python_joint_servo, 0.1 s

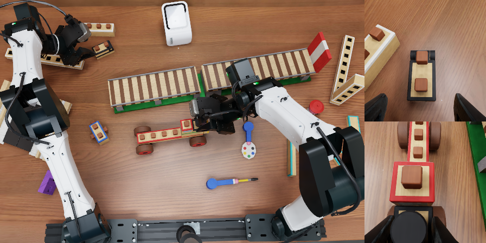R joints 19 101 62 -43 -44 -74, 277 -30 106, -9 70 -71, 99 12 -2, 30. L joints 19 154 139 -63 45 77, 557 308 65, 35 -63 -69, -89 -46 -4, 57. Camera 22 33 910, 31 -2 -95, -3 -100 1
right.servo_j([0.336, 1.756, 1.080, -0.748, -0.766, -1.299])
right.gripper.move(0.030)
left.servo_j([0.338, 2.693, 2.421, -1.104, 0.777, 1.339])
left.gripper.move(0.057)

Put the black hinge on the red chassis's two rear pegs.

right.servo_j([0.328, 1.752, 1.056, -0.727, -0.759, -1.303])
right.gripper.move(0.000)
left.servo_j([0.334, 2.704, 2.431, -1.103, 0.770, 1.334])
